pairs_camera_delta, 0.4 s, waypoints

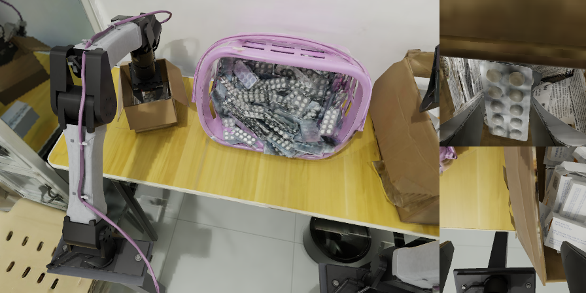R 423 -73 527, 8 9 99, 99 12 -9, 87. L -215 -142 881, -13 41 90, 97 -14 20, 36. Camera 716, 0 -54 -84

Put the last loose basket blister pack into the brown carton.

R: position x=+0 y=+0 z=+0 rotation rx=+0.1 ry=+0.0 rz=+0.0 | L: position x=-6 y=-3 z=+9 rotation rx=+2.7 ry=-1.2 rz=+1.3 grip=-36
